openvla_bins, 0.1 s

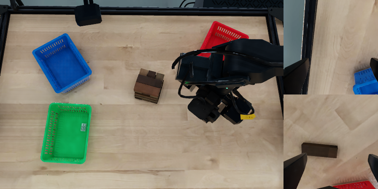R 172 10 662, -2 28 96, -76 -63 17, 79. L -147 -243 691, -1 28 96, 19 94 -27, 79. Camera 708, 3 -29 -96

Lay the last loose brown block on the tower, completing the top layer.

135 130 131 128 129 131 255 128 128 128 128 128 128 255
